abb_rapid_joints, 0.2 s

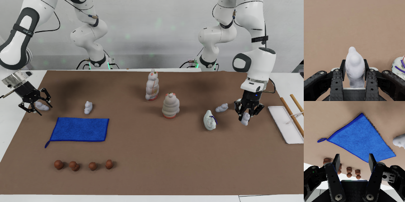R joints 44 8 -75 -126 52 121 70, 538 -571 124, 34 46 -82, -77 64 4, 58. L joints 1 -4 -5 -140 -21 166 27, 593 451 123, 49 -6 -87, -12 -99 0, 36. Camera 1036 -40 875, -59 2 -80, 1 100 2
T_ROB_R: MoveAbsJ [44.2,7.8,-75.3,-126.1,51.8,120.5,70.4], vmax, fine, tool0;
T_ROB_R: g_MoveTo 58.2;
T_ROB_L: MoveAbsJ [1.1,-4.1,-5.3,-140.0,-20.8,165.5,27.5], vmax, fine, tool0;
T_ROB_L: g_MoveTo 35.7;

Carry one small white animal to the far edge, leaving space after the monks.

T_ROB_R: MoveAbsJ [44.2,6.6,-75.2,-126.8,51.5,120.9,70.3], vmax, fine, tool0;
T_ROB_R: g_MoveTo 58.3;
T_ROB_L: MoveAbsJ [0.9,-4.0,-5.0,-140.0,-20.7,165.5,27.5], vmax, fine, tool0;
T_ROB_L: g_MoveTo 0.2;
